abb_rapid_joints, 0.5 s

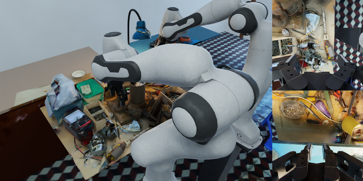R joints 3 10 3 -115 0 138 134, 639 -229 262, 24 4 -97, -11 99 1, 23. L joints -1 -41 1 -155 0 113 44, 327 298 304, 1 -1 -100, -100 0 -1, 85. Camera -318 644 931, 64 -45 -62, -57 -82 0
T_ROB_R: MoveAbsJ [3.0,9.6,3.2,-115.0,0.4,138.4,134.4], vmax, fine, tool0;
T_ROB_R: g_MoveTo 23.0;
T_ROB_L: MoveAbsJ [-0.9,-41.4,0.7,-154.6,0.2,113.4,44.5], vmax, fine, tool0;
T_ROB_L: g_MoveTo 85.0;

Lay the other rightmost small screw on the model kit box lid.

T_ROB_R: MoveAbsJ [5.0,16.1,1.0,-105.3,-2.3,130.1,148.6], vmax, fine, tool0;
T_ROB_R: g_MoveTo 23.1;
